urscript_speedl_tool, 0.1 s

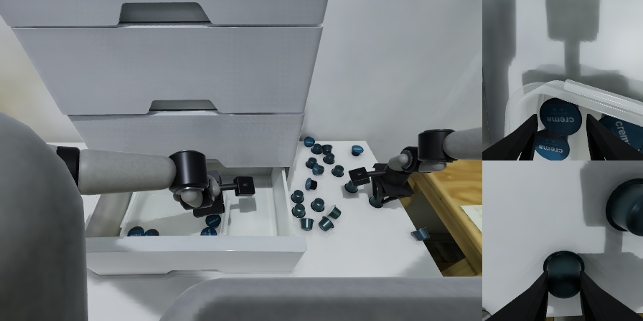R 396 565 399, 1 100 0, 5 0 100, 26. L -72 522 355, 7 94 35, 14 33 -93, 43. Base. Camera 589, 0 72 70, 100 0 0

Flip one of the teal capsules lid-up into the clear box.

speedl(in_tool([0.015, 0.002, 0.002, -0.01, 0.07, -0.06]), a=5) # right
rq_move(186) # right
speedl(in_tool([-0.019, 0.003, -0.024, -0.01, 0.02, -0.05]), a=5) # left
rq_move(133) # left
set_base([0.000, 0.000, 0.00])
